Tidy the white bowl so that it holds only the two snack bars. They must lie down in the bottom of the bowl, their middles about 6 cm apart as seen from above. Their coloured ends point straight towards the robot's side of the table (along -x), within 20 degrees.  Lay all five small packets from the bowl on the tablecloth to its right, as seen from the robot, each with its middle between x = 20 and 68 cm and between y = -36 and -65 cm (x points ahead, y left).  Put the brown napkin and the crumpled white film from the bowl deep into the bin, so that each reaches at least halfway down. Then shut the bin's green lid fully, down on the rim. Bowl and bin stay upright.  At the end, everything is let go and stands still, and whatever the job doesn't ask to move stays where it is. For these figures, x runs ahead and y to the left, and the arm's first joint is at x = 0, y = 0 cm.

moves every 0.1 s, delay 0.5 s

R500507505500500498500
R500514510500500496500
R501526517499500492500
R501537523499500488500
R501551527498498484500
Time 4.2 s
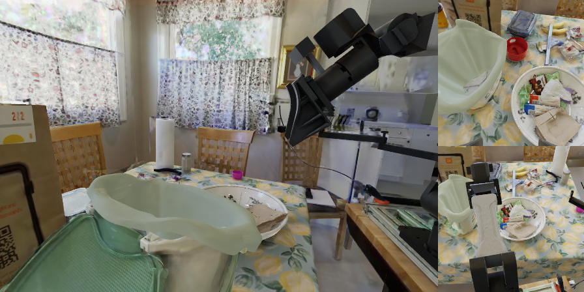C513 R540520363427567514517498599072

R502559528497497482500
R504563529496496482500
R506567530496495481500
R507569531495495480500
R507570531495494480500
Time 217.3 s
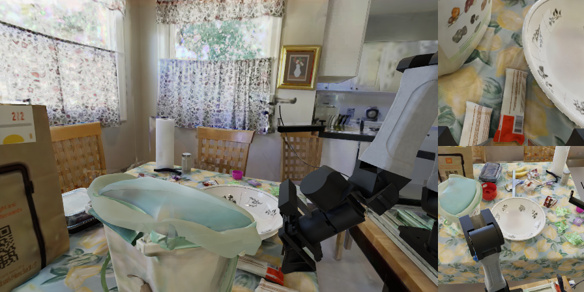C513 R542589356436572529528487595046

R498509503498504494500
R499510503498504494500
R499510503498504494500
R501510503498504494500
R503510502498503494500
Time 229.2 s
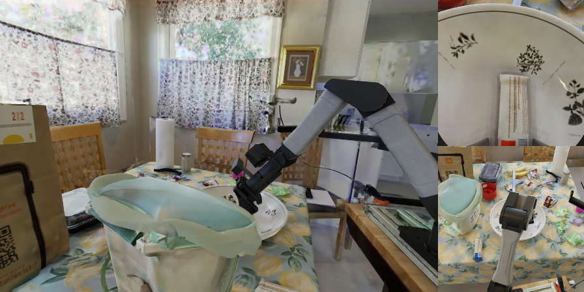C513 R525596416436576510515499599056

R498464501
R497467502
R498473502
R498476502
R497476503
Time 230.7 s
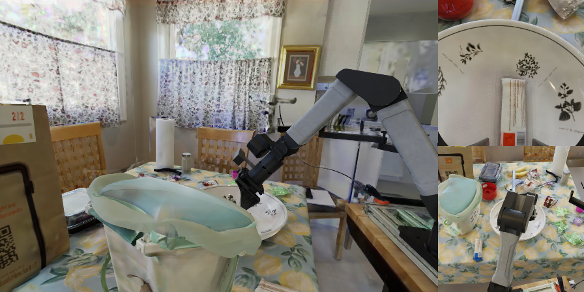C513 R526587416436576510515499599056

R501504499
R501504499
R501504499
R501504500
R501503499
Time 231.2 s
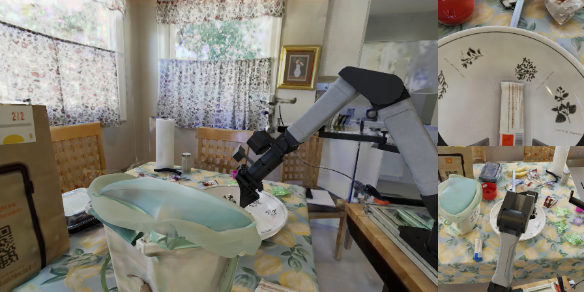C513 R526585416436576510515499599056

R501503499
R503495491
R506487483500501500500
R511477471500502500500
R514465463501504502500
R513459454502505503500
R514461450502506503500
R518470447501508502500
R521478446500509501500
R523487444500509500500
R524492444500510500500
R524499444500510500500
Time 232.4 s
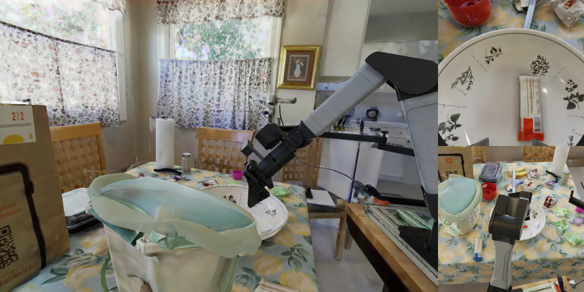C513 R530576403435575511514499599056

R524505445500511500500
R522512449500511500500
R520516452500511501500
R516518457500512502500
R513518460500512503500
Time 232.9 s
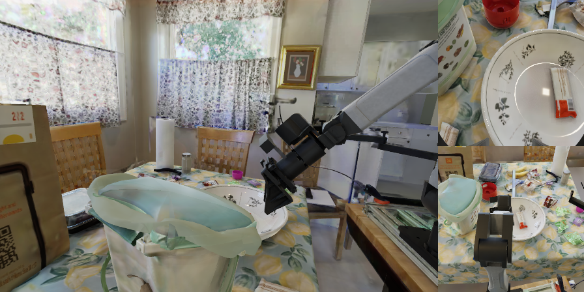C513 R538569378434574512516499599056

R508517465499512504500
R506518469499511504500
R504518476499511503500
R504519481500510502500
R501511491500509503500
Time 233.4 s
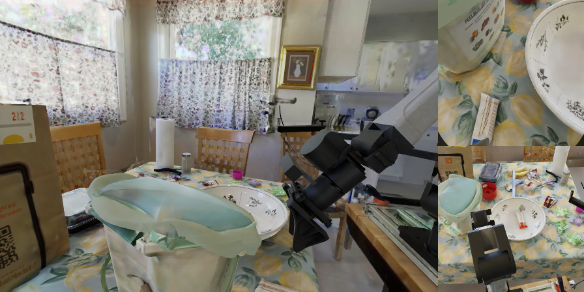C513 R547575356439578512517498598056

R499505498500508504500
R498501503500507504500
R498501503500505503500
R499501502501504503500
R499502502501503502500
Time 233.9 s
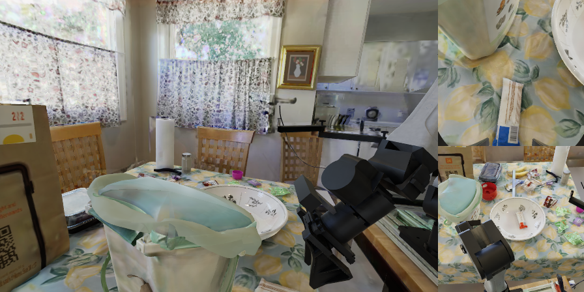C513 R551583341441579515522499597056

R500502501501502502500
hold
hold
hold
hold
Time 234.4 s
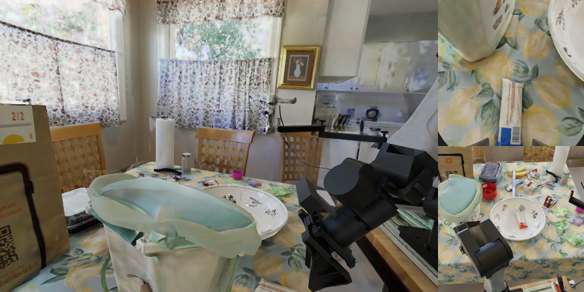C513 R551584340440578517527499596056

hold
hold
R493508502
R485516504500501499500
R479520505
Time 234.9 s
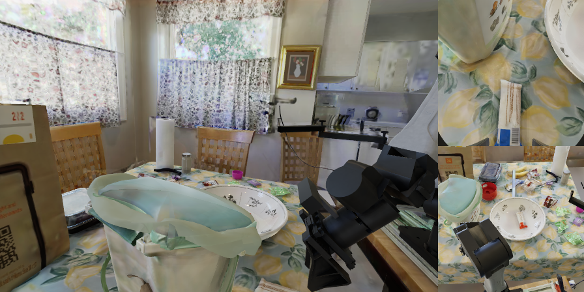C513 R551584341439577519529499596056

R473514504
R467502501498500506500
R467499498498499508500
R473500497498498507500
R479502498498498505500
R482500499498498504500
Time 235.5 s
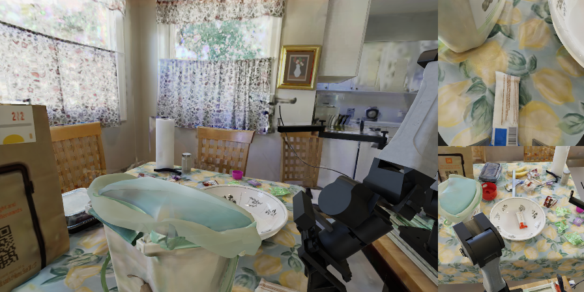C513 R552592342445581521530496595056

R482499499498498504500
R483500498498497504500
R484502498499497503500
R485502498499497503500
R485500498499497503500
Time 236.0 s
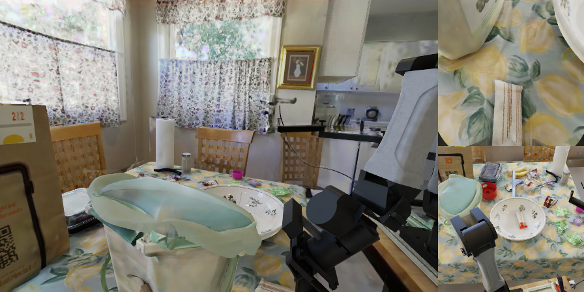C513 R547597343443579522532497595056

R485497497498497504500
R485495497498497503500
R486495498498497503500
R488495498499498502500
R488495498499498502500
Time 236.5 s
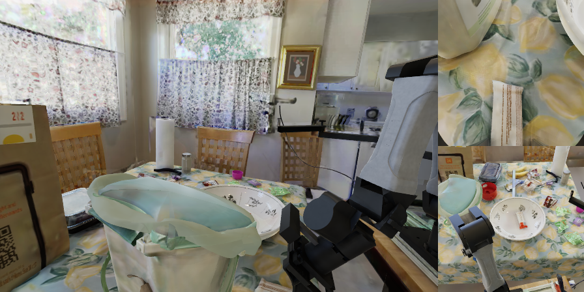C513 R546600343442579522532497595056

R490496498
R494497499
hold
hold
hold
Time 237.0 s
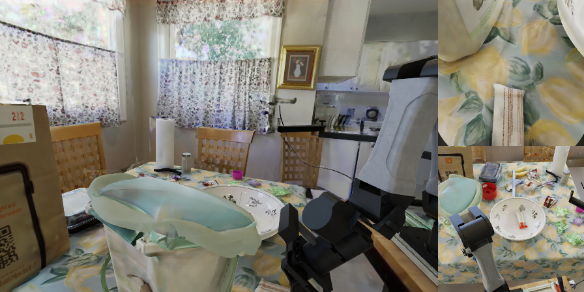C513 R545599343441578521532498595056

hold
R500501500
R500502500
R501502500500500500495
R501502500500500500495
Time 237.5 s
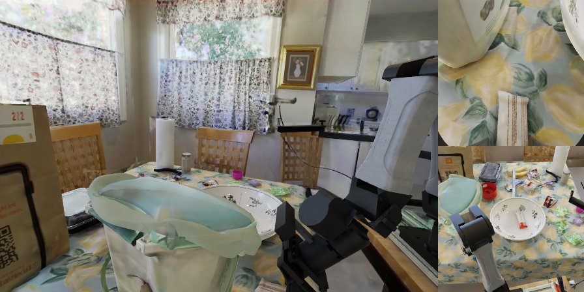C513 R542598342439577520530499595056

R500501500500500500494
R500501500500500500494
R500501500500500500495
R500500500500500500494
R500500500500500501494
R499500500500500501495
R500500500500500500494
R501500500500500500494
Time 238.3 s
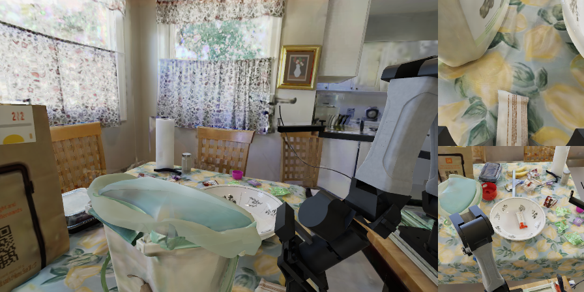C513 R542599342440577520530499595046

R501500500500500500495
R501500500500500500507
R501495500
R501490500
R501480500
